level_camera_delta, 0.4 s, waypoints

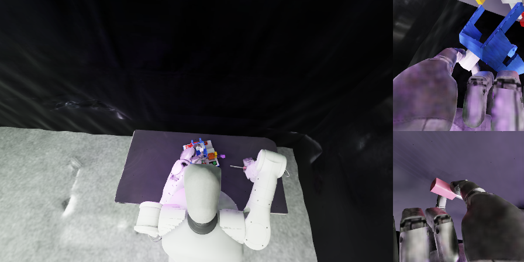R 389 1277 488, 6 100 -1, -29 1 -96, 16, tips -37 -83 196, -34 -105 195, -18 -75 99, 1 -78 91, 19 -87 80. L 63 1104 544, 77 49 40, -42 -7 90, 18, tips -41 82 195, -40 109 195, -17 75 101, 3 76 93, 21 82 84. Camera 1324, 2 85 53, 100 -2 0

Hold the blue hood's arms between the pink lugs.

R500500500500500500494t500500500i500500500 L516530489502504501492t500500500i500500500
